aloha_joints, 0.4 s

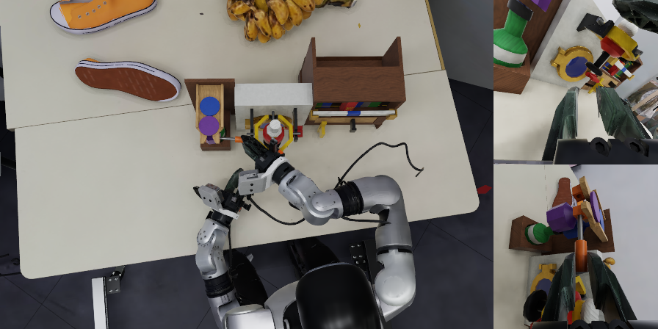R joints -84 -27 63 -21 10 68 5, 369 72 200, 80 52 -32, 43 -11 90, 13. L joints -6 11 11 -17 -45 36 -30, 320 84 100, 78 -62 4, -51 -61 60, 22. Camera 140 118 1106, 19 -4 -98, -21 -98 0
[-0.103, 0.196, 0.199, -0.290, -0.779, 0.627, -0.517, 0.27, -1.460, -0.477, 1.092, -0.366, 0.170, 1.189, 0.094, 0.16]

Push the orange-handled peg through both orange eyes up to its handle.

[-0.103, 0.196, 0.199, -0.290, -0.779, 0.627, -0.517, 0.27, -1.492, -0.423, 1.107, -0.293, 0.164, 1.184, 0.091, 0.00]
